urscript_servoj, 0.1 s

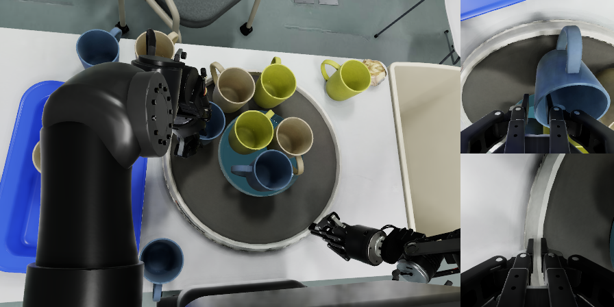R joints 39 -42 -27 101 -11 -25 6, 162 -214 37, 24 35 -91, 72 56 41, 11. L joints -96 -2 56 -61 103 9 -34, 352 84 109, -8 -36 -93, 95 -30 3, 25. Camera 149 207 874, 21 -24 -95, 0 -97 24
servoj([0.6862, -0.7266, -0.4727, 1.7574, -0.2006, -0.4409, 0.1108]) # right
rq_move(224) # right
servoj([-1.6688, -0.0338, 0.9821, -1.0675, 1.7906, 0.1525, -0.5918]) # left
rq_move(182) # left

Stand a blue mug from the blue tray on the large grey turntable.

rq_move(223) # right
servoj([-1.6688, -0.0338, 0.9821, -1.0675, 1.7901, 0.1525, -0.5931]) # left
rq_move(179) # left
